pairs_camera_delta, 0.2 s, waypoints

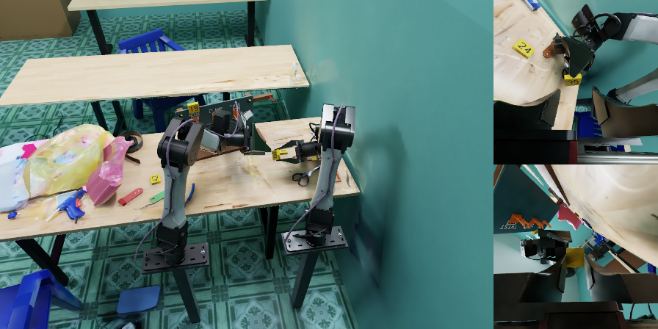R 124 -38 1247, -92 16 36, 16 99 -1, 36. L 68 -54 1224, 97 3 25, 25 -11 -96, 70. Camera 974, 0 -70 -72

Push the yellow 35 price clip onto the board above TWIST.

R: position x=+0 y=-3 z=-2 rotation rx=+0.5 ry=-0.1 rz=+0.0 grip=-12 | L: position x=+2 y=-6 z=-1 rotation rx=+3.2 ry=+0.9 rz=-0.8 grip=-1
